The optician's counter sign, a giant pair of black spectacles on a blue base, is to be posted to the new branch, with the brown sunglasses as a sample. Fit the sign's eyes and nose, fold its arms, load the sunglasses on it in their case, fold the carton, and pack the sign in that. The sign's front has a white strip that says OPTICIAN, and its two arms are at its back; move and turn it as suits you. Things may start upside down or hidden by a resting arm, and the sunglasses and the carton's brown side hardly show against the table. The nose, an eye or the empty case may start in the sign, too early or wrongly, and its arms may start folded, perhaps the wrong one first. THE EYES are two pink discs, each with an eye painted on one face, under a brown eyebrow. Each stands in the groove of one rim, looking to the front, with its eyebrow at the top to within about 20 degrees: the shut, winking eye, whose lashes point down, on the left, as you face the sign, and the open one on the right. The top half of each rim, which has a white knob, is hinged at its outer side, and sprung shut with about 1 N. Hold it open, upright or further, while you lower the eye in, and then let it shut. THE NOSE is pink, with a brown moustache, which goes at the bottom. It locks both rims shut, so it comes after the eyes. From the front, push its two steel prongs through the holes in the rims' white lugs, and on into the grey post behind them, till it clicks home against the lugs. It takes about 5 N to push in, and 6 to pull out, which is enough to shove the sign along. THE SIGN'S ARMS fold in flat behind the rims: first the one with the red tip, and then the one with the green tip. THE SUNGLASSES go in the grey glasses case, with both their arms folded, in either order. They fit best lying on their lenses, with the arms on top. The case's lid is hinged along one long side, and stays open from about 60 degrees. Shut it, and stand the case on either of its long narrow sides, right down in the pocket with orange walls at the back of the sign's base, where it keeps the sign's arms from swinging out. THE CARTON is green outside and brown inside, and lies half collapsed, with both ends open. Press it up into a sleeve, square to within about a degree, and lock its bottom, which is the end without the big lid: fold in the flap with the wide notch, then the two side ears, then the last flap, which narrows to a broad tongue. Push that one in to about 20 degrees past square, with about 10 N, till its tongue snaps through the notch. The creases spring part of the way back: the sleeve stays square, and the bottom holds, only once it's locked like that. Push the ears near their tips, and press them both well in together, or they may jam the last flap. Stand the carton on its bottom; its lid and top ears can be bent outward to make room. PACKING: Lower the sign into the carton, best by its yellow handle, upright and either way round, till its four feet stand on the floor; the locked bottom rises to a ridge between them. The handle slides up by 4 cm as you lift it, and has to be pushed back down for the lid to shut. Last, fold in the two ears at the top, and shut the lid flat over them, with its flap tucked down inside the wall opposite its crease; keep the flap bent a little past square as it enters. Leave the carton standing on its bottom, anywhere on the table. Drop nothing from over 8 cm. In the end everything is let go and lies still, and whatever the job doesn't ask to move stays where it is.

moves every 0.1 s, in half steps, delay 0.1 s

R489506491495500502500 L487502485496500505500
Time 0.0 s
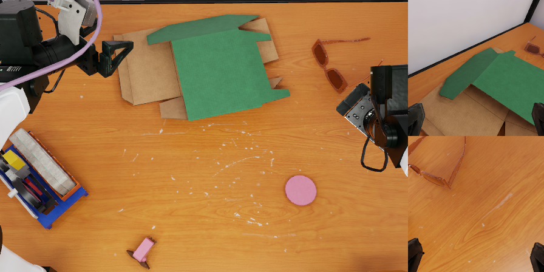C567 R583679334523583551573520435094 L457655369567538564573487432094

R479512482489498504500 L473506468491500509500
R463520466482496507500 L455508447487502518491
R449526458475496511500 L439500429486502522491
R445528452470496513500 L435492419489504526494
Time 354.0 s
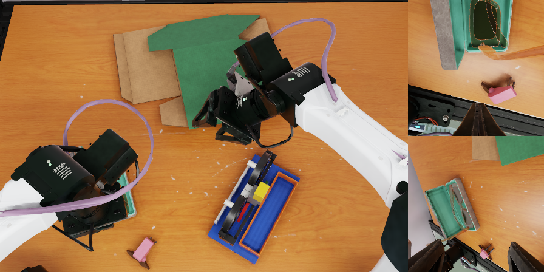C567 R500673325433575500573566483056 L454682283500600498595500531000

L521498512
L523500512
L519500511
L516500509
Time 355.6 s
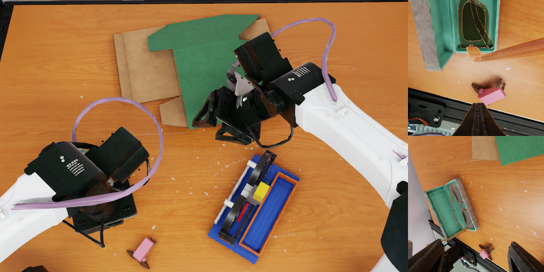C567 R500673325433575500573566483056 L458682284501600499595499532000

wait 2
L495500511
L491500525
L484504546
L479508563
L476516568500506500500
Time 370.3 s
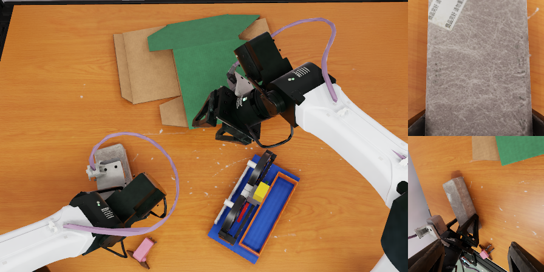C567 R500673325433575501573566483056 L454709300485587546596500530065

hold
hold
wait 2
L499486502
L499472502
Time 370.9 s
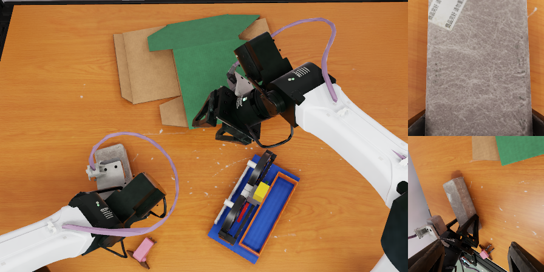C567 R500673325433575501573566483056 L454708300486588546596499529065

L505450502502502496490
L512432507503504493490
L524436511506514481490
L530450511505520474490
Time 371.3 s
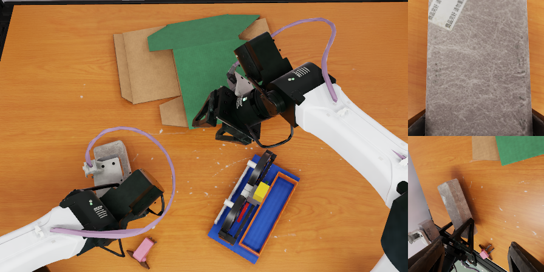C567 R500673325433575501573566483056 L455702301490588547596496528065

L538466508503528469490
L546474509503532464490
L556480512503536460490
L562480512504538456490
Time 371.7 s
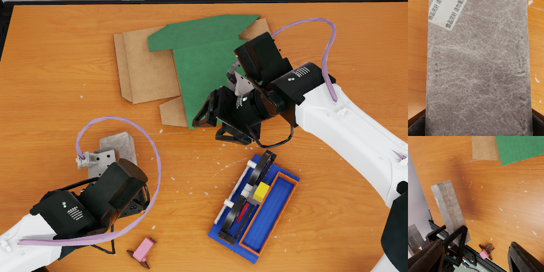C567 R500673325433575501573566483056 L459695302508587549596481519065

L566480514508540453490
L572476515509542449490
L575476518512542448490
L579474520513542447490
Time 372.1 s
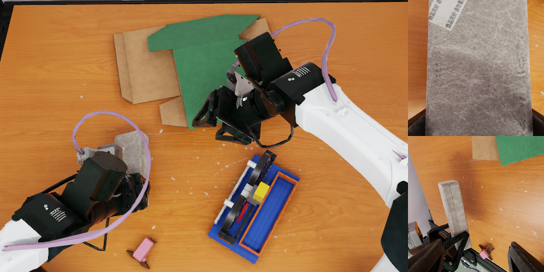C567 R500673325433575501573566483056 L463694302528585546593465509065

L581476520515544446490
L577476519516542448490
L568478515515536456490
L562476514515532461490
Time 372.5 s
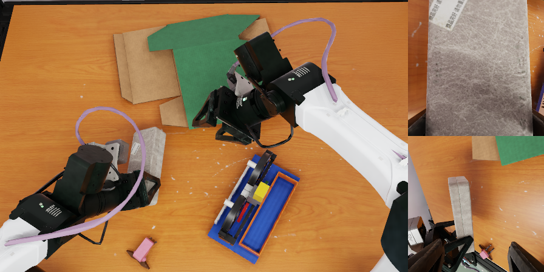C567 R500673325433575501573566483056 L470694304552575540583445495065

L557472514516528463490
L551476514516526463490
L547478512515526465490
L540478509515522472490
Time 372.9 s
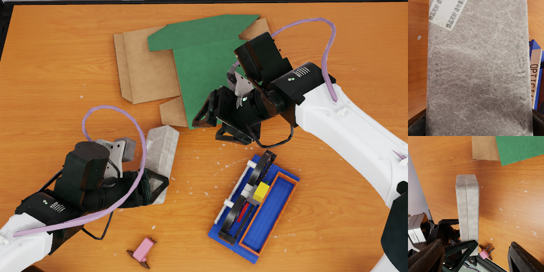C567 R500673325433575501573566483056 L475694305565567536575435488065

L542474510515522472490
L542472510515522472490
L536476507513520475490
L528480506513516480490
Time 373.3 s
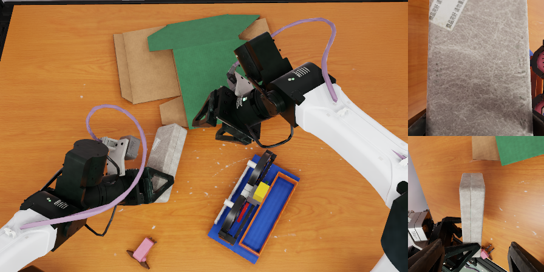C567 R500673325433575501573566483056 L478693306572561533568429483065

L523480503514514484490
L519480502513512486490
L516482503512512488490
L517486501509510489490
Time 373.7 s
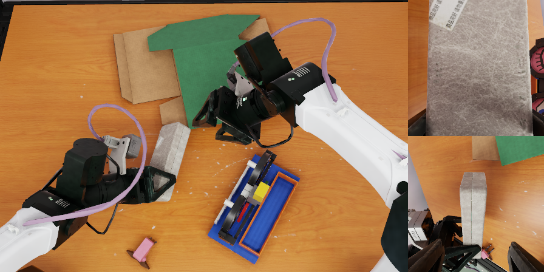C567 R500673325433575501573566483056 L480692306575558533565427481065

L517486501509510491490
L517486501509510491490
L515488500509510491490
L515488500509510491490
L515488500509510491490
L515488500509510491490
L515488500509510491490
L514488502509508491490
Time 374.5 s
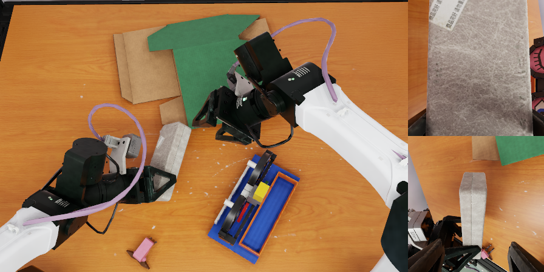C567 R500673325433575501573566483056 L480692306575557532564426480065

L512488503508506492490
L507488505507504494490
L505490504506502496490
L505492504
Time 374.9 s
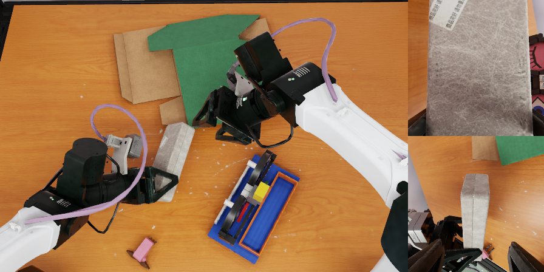C567 R500673325433575501573566483056 L481692306578554531562425476065

L503494503
L503494503
L503496503
L503494503
L503494503
L503496503
L503496503
L503496503
L503496503
L503496503
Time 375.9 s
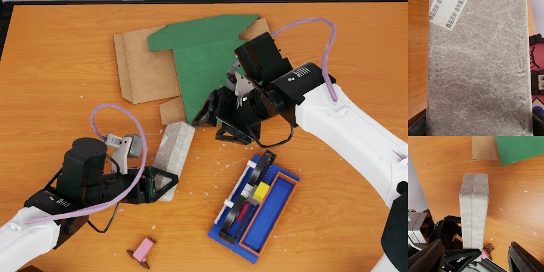C567 R500673325433575501573566483056 L481691306578554531561425476065

L503496503
L502496501
hold
hold
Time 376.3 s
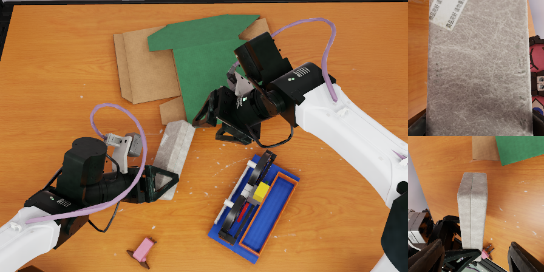C567 R500673325433575501573566483056 L481691306579553531561425475065

hold
R489508504
R477518507498500499500
R462532512496498498500
R451542518495498498500
R446546518
R450540513
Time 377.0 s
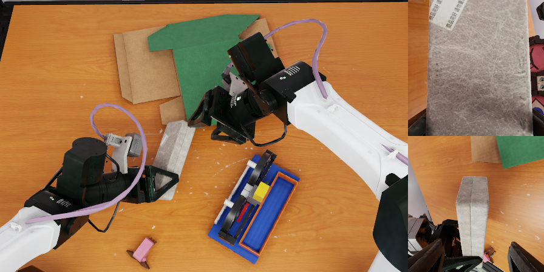C567 R496677326434575498574565482056 L481691306579553531561425475065

R460532511
R465524511
R467522510
R472524509
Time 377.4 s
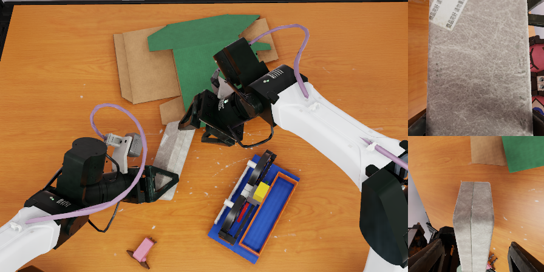C567 R492680326434575498574564481056 L481691306579553531561425475065

R473526508
R475528507
R474528504
R477526503
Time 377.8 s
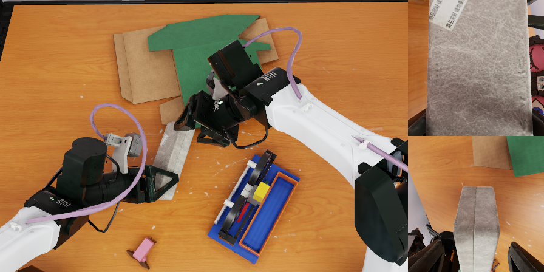C567 R490682327434575498574565482056 L481691306579553532561425475065

R481522503
R486522502
R488520501
R488520501
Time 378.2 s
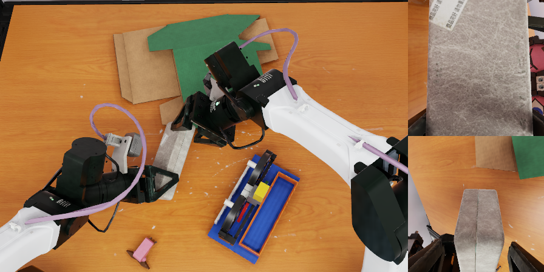C567 R489683327434575499574565482056 L481691306579553532561425475065

R488520501
R489520500
R489520500
R489520500
R489520500
R489520500
R491518500
R496512500
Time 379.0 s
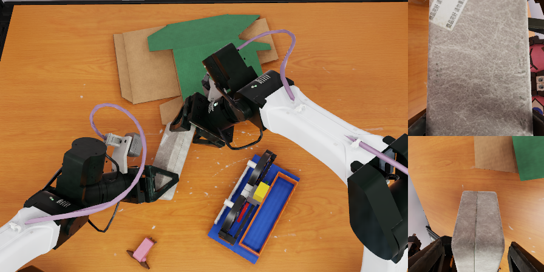C567 R488684327434575499574565482056 L481691306579553532561425475065

hold
hold
hold
hold
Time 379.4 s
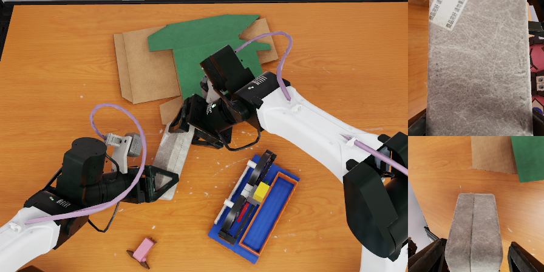C567 R487686327434575498574564482056 L481691306579553532561425475065

R500498500499500502460
R500498500499500502460
R500498500499500502460
R502500501498500499465
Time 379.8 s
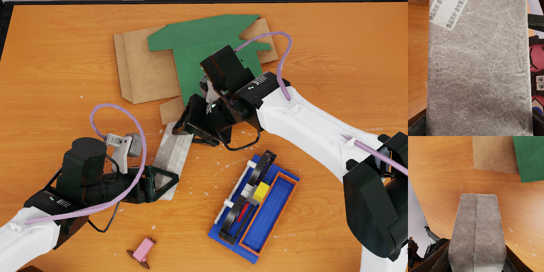C567 R487685327434575498574565482036 L482691306579553531561425475065

R502500501498502499465
R502500501498500499465
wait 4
L500500500500500500525
L500500500500500500525
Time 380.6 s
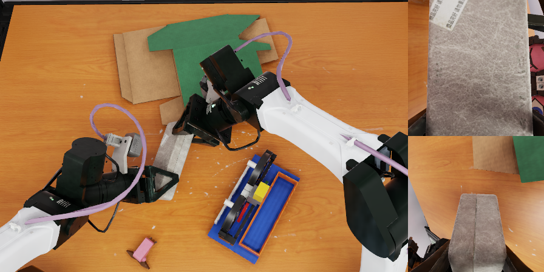C567 R487685327434575498574565482036 L482691306579553531561424475065

L500500500500500500524
R499492502
R498484504 L498504499
R497482503504500506490 L498506499
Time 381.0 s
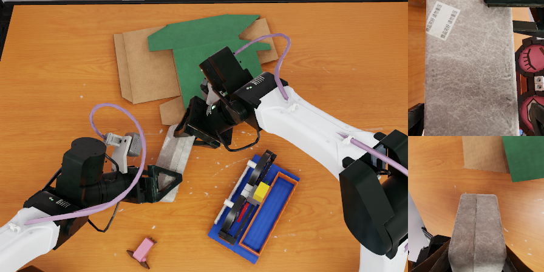C567 R488687327436577497576563480036 L482690307579552532560424474089

R497484503504500506490 L498506499
R496486500 L500506500
R496486500 L500504500
R496486500 L500506500
R497486501 L498506499
R497486503 L485498494
R497486501 L473488488
R497486501 L451476478
R496486500 L434470466496500505500
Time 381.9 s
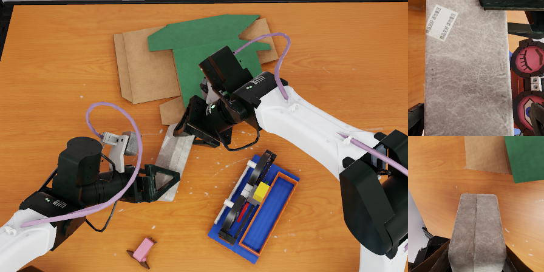C567 R487687327436576497575563481036 L481689307580551533559424474089

R496486500 L446484465490502507500
R496486498 L456492456487508514500
R497486501 L462496453485514520500
R509472489498498505490 L471506448484518530492
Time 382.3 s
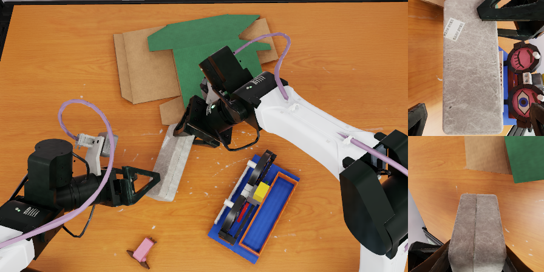C567 R487687327436576497575563481036 L472682304578551536561425473089

R519458476492498508490 L479512443487522540492
R534440458488498508490 L493524438485524544489
R547420444485498509490 L493532442485522548494
R552406431484500511490 L486534452486516546500
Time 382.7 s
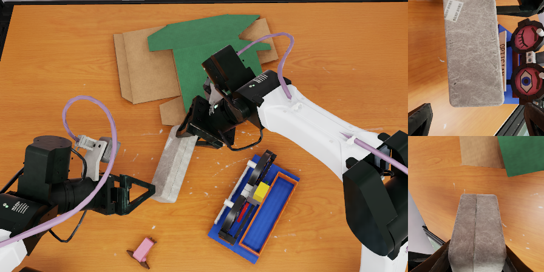C567 R490685325436577495575562478036 L470681298574562526567433468078

R541428437487498510490 L483528469490510537500
R543440434489504504490 L482528472490508537494
R545450433491510500490 L482528470489508539494
R555446426493516497490 L486524468490512543500
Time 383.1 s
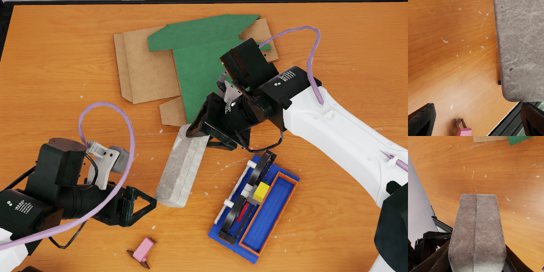C567 R496674320434575495573564476036 L470683292566572519574442464073

R543450442496514498490 L484520477493508536500
R541444446498518499490 L480520480495506537494
R547454449498520495490 L478522475494508539494
R556460437496524489490 L483522469492512542500
